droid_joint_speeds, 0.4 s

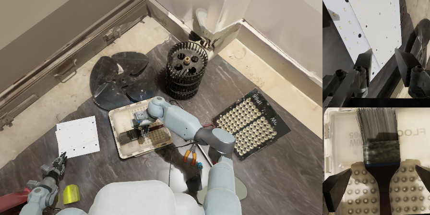R joints -13 75 -47 60 0 -18 -59, 454 65 123, -11 40 -91, 97 25 -1, 87. L joints 100 -42 -29 -81 -132 12 7, 338 475 105, 77 -11 -62, 62 -8 78, 31. Camera 76 -48 1464, 36 -2 -93, -6 -100 0

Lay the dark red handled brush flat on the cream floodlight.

[0.05, -0.10, 0.02, 0.15, 0.02, -0.06, -0.07, 0.14, 0.00, 0.00, 0.00, 0.00, 0.00, 0.00, 0.00, 0.68]
